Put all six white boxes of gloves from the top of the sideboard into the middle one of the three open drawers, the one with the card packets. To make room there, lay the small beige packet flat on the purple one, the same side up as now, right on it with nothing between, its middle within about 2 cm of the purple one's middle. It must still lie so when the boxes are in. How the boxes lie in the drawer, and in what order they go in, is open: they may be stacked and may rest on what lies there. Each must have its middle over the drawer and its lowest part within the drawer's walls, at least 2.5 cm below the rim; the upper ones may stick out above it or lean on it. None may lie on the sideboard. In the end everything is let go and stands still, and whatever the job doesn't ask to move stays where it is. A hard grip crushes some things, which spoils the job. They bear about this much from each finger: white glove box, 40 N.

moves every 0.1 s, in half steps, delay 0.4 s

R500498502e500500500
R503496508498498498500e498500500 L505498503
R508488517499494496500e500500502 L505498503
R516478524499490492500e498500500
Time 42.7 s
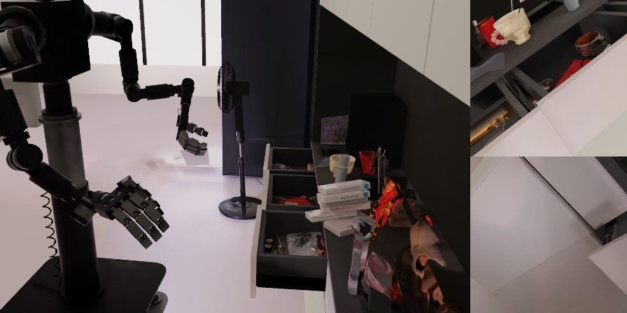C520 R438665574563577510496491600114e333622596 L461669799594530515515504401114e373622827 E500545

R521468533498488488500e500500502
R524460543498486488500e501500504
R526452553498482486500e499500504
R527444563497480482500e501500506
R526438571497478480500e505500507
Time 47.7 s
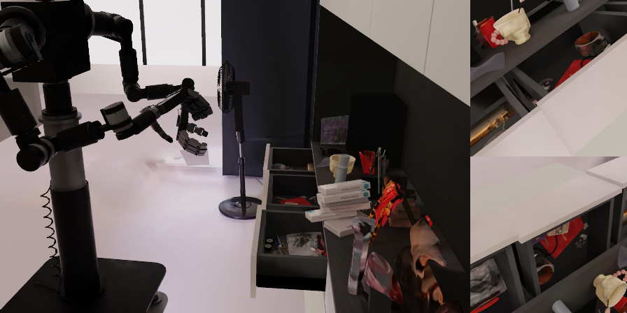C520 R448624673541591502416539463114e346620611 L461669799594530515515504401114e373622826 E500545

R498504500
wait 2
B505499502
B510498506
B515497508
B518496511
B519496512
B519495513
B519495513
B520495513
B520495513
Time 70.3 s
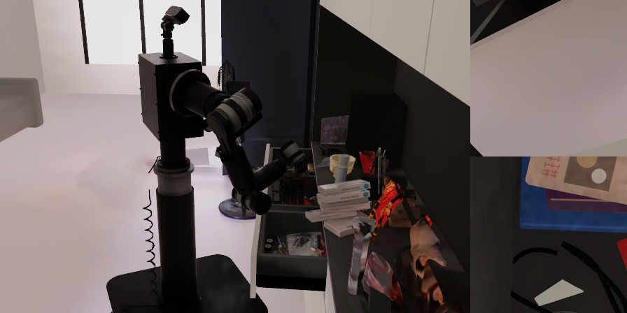C520 R551718709489583445437452439098e507669633 L511720847573530562564504423114e421672825 E500545

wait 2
R501482507
R500464515
R495430507504490486506
R486404496504484474506
R481388479507478464509
R480382465509472458507
R493386449510468461505
R508392434508466464500
R526402422507464468500
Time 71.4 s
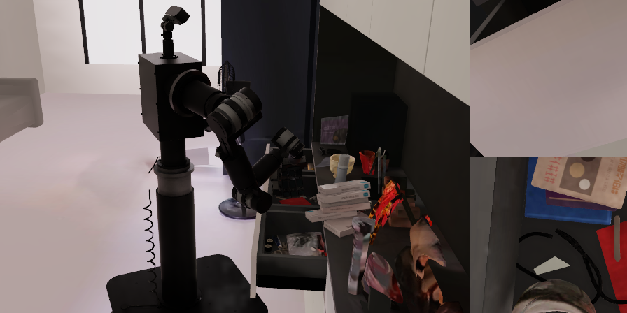C520 R550700710505585448436462433107e507669634 L511720847573530562564504423114e421672825 E500545

R536406415505462472500
R542414411505462474500
R546418411505464474500
R554434408502470479500
R563448407501474483500
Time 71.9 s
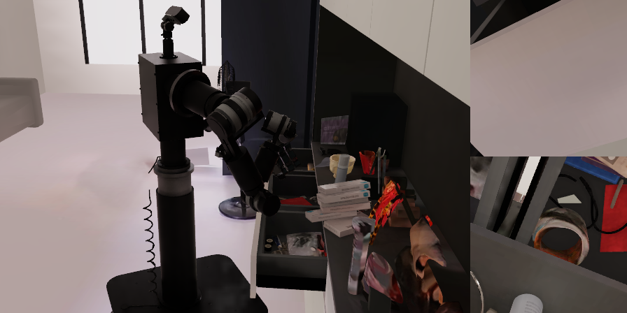C520 R550672694547580463452487413114e517668627 L511720847573530562564504423114e421672825 E500545

R568470409499480487500
R572484411498484490500
R571498415495490496500
R570504421496494498500
R553506442496496500500e520478437
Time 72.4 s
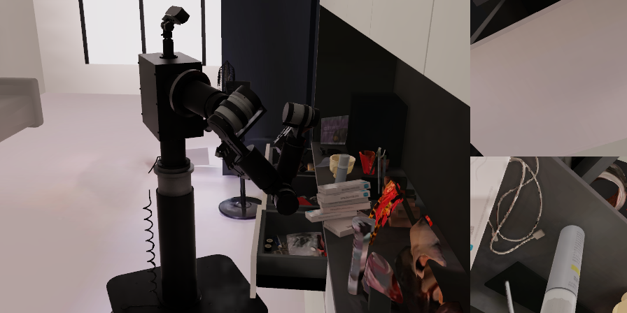C520 R565655670569570482478497403114e539660616 L511720847573530562564504423114e421672825 E500545

R537504459e513480443
R519502480
R505502493
hold
hold
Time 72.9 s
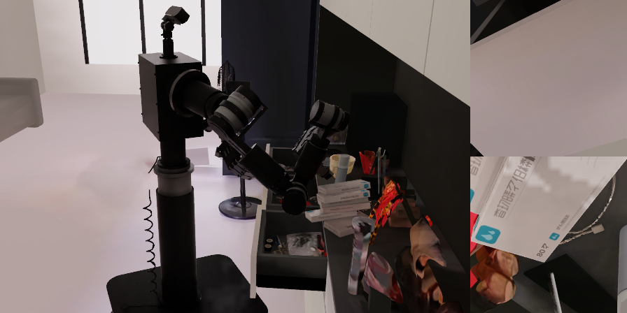C520 R581654652573567485485495401114e547653602 L511720847573530562564504423114e421672825 E500545

R509512499500498500500
R519522497
R524534495
R528544495498498499500e488506478
R520540493e487504475
R513532490
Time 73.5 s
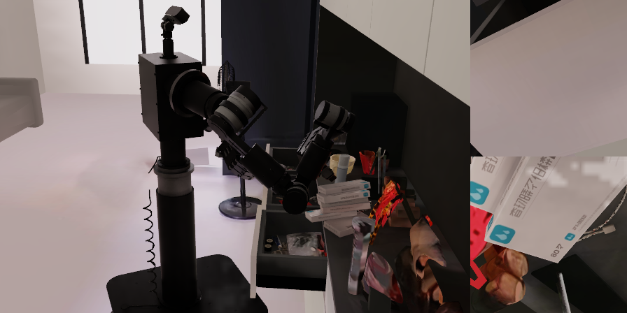C520 R584655650573566486486494401114e548652599 L511720847573530562564504423114e421672825 E500545

R504520500499500502486
R500510504499502502486
R499506508500500500492
R499506508500500500487
R498504504500500500467
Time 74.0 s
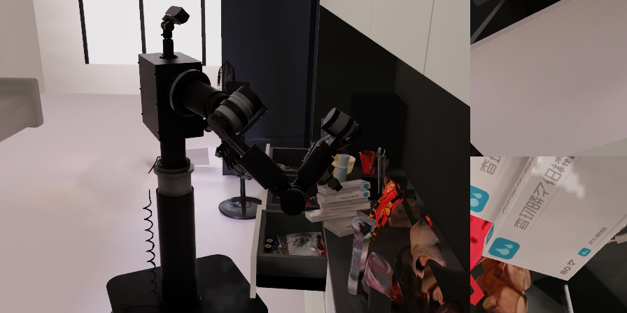C520 R589664649574566486487494401106e545653595 L511720847573530562564504423114e421672825 E500545

R500502500500500500464
hold
hold
hold
hold
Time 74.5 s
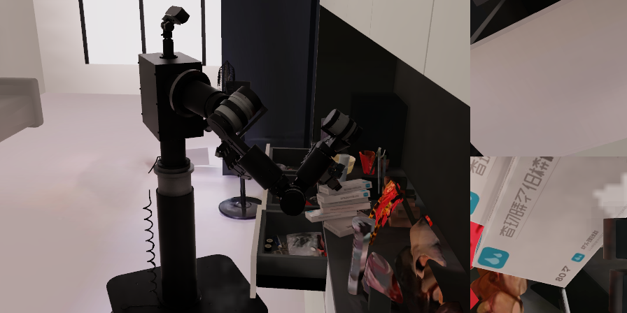C520 R589666650573567486487493401055e545654596 L511720847573530562564504423114e421672825 E500545

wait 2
R497488503
R493476506502500501500
R481464503511500505500
R468458499516500509500
R468468498514498508500
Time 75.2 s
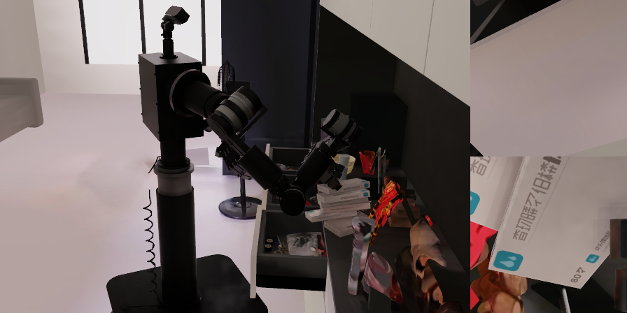C520 R589665650573567485487493401054e545654596 L511720847573530562564504423114e421672825 E500545

R475478498511498505500
R487488499506500502500
R496498500
hold
hold
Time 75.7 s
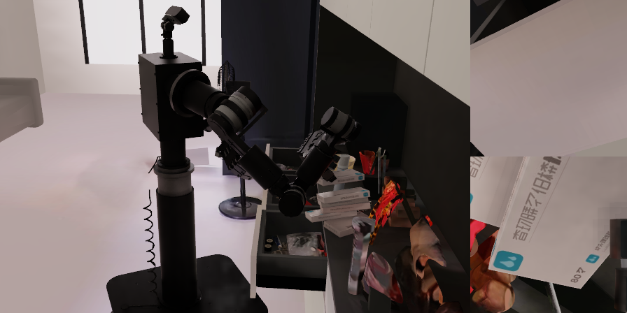C520 R583657650569572492487502401054e545653596 L511720847573530562564504423114e421672825 E500545

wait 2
R483500515
R466500529501496503500
R438500559502494505500
R415500579501494507500
R413508600503496508500
R420514614505502509500
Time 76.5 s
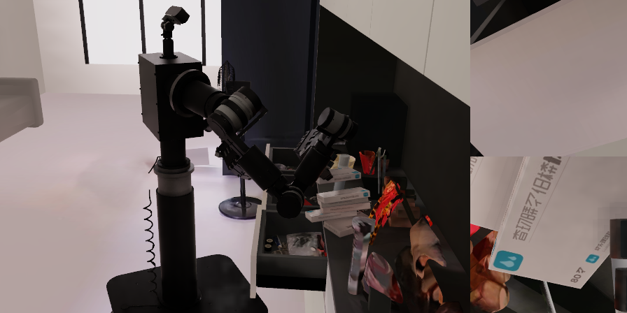C520 R580656652569572494487503401054e543655597 L511720847573530562564504423114e421672825 E500545

R440524627502512510500
R460534633502518510500
R474540634502522510500e448524573
R480542637502524510500e444520572
R484542636501526509500
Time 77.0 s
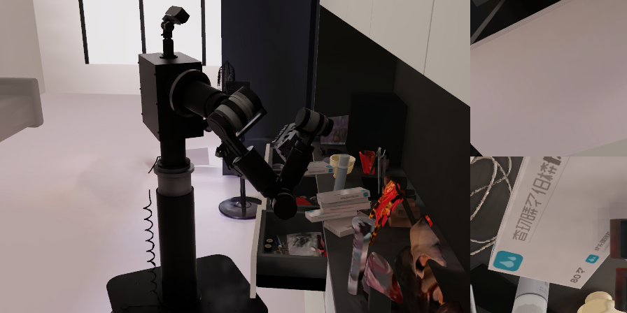C520 R560658676563577495487504401054e536661610 L512720847573530562564504423114e421672825 E500545

R484542636501526509500
R486550631503526508500
R488556623503524508500
R496574594502518505500
R502588568501514503500
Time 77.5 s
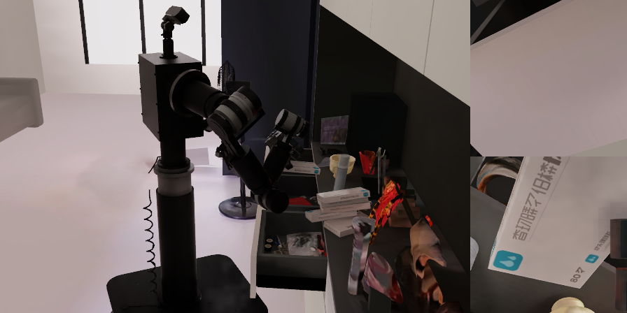C520 R554667708555582485468504405054e523667628 L512720847573530562564504423114e421672825 E500545

R509596541500510500500
R511594524501508498500
R516592513
R520588510499502497500
R529576503499500493500
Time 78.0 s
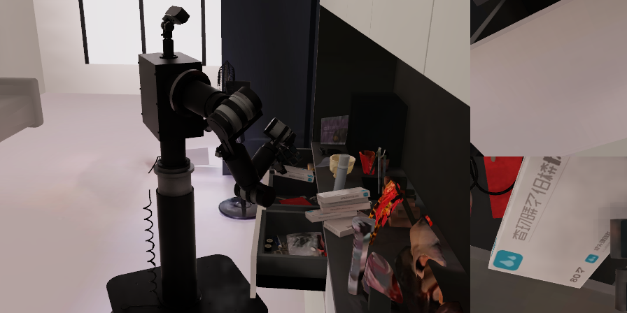C520 R554687737547585477450504413054e508668639 L511720847573530562564504423114e421672825 E500545

R536564496499496491500
R542556492498494488500
R545548491498494488500
R542546494498496488500
R537546494499496487500
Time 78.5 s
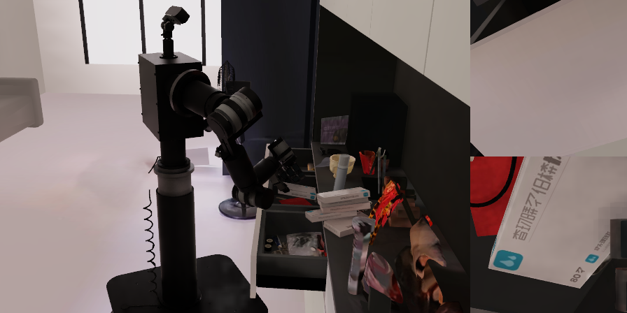C520 R559710740551583475449506414054e507669636 L511720847573530562564504423114e421672825 E500545

R524538499499498487500
R514530504500500489500
R506518502500500494540
R499504502500500500540
R500500500500500500521
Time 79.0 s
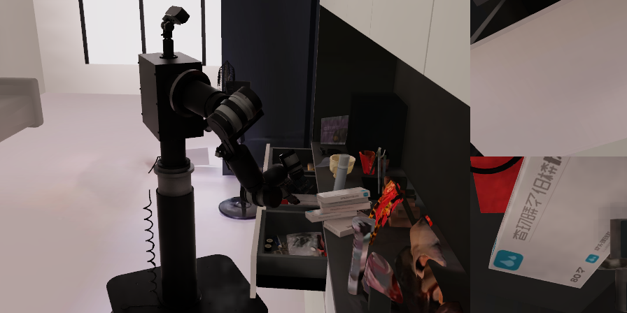C520 R570722738562575477454510412054e514668634 L511720847573530562564504423114e421672825 E500545

R500502500500500500508
hold
hold
hold
hold
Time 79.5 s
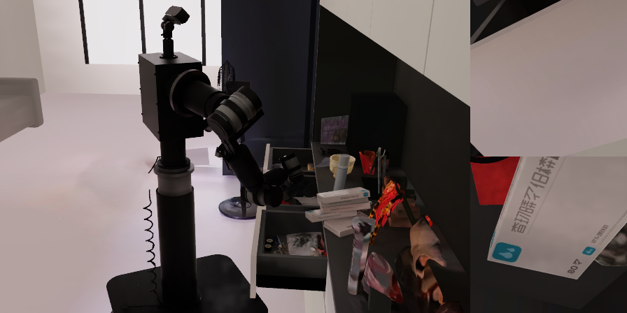C520 R572724739565572478455513412099e514668634 L511720847573530562564504423114e421672825 E500545

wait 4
R494480498504502500500
R489462495511502500500
R483428493507500499505
R478402491498502499505
R476382490490500498507
R477372488486498498505
R481378462486496496505
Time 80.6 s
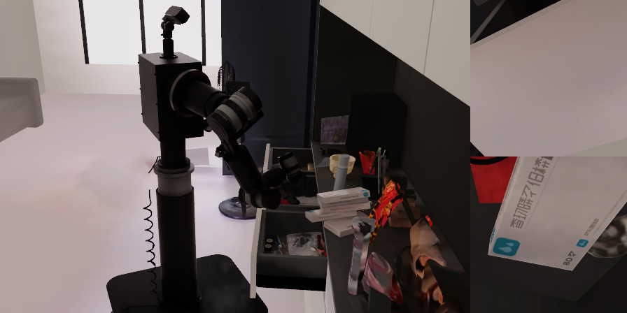C520 R569719738564574480454516413102e512669633 L511720847573530562564504423114e421672825 E500545

R485386437489492495500
R489410408491488496500
R493428388492486494500
R495440378493484495500
R495442378493484495500
